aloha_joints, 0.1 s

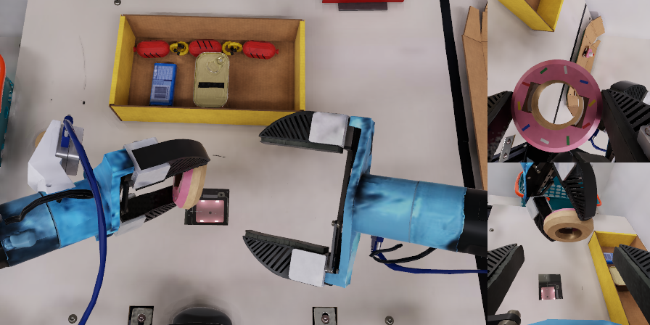R joints 6 66 -43 73 63 66, 220 -48 383, 25 88 -40, 96 -17 23, 95. L joints -22 63 -38 -72 38 -5, 241 42 351, 42 -78 -46, 27 -37 89, 80. Camera 122 -29 834, 27 1 -96, 0 -100 -1
[-0.377, 1.106, -0.671, -1.251, 0.664, -0.083, 0.83, 0.111, 1.145, -0.743, 1.268, 1.096, 1.159, 0.99]

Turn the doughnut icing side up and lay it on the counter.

[-0.377, 1.106, -0.672, -1.251, 0.664, -0.083, 0.41, 0.097, 1.132, -0.765, 1.189, 1.092, 1.137, 1.00]
